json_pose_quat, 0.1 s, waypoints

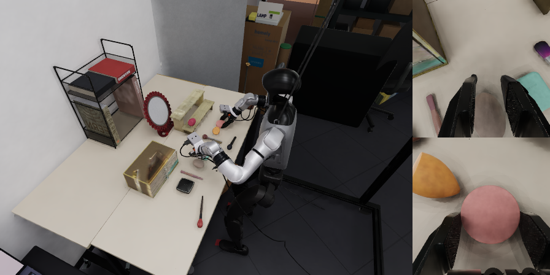R 300 -163 12, 58 33 -75, 49 -87 -1, 55. L 343 148 66, 62 -32 -72, -45 -89 1, 26. Camera -14 859 974, 26 -65 -71, -93 -37 0
{"right": {"position": [0.300, -0.163, 0.012], "rotation": [0.092, -0.905, -0.234, -0.343], "gripper": 0.055}, "left": {"position": [0.343, 0.148, 0.066], "rotation": [0.091, 0.902, -0.212, 0.365], "gripper": 0.026}}

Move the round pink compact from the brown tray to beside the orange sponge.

{"right": {"position": [0.300, -0.162, 0.012], "rotation": [0.097, -0.905, -0.236, -0.339], "gripper": 0.070}, "left": {"position": [0.344, 0.148, 0.066], "rotation": [0.089, 0.902, -0.209, 0.366]}}
